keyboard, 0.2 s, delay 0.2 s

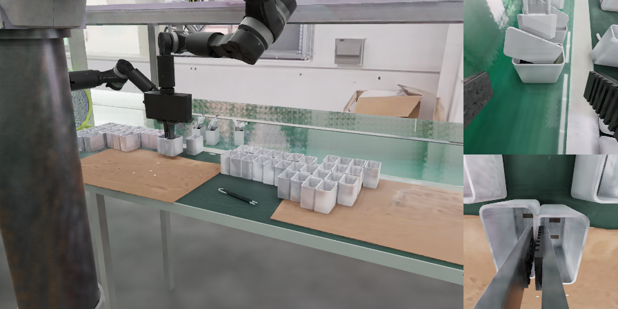R -188 312 1084, 0 100 1, 91 0 -42, 4. L -163 299 1257, 74 65 -20, -26 0 -96, 80. Camera 366, 0 32 95, 100 0 0

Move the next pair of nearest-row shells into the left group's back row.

R> d8 f2 w16 x4
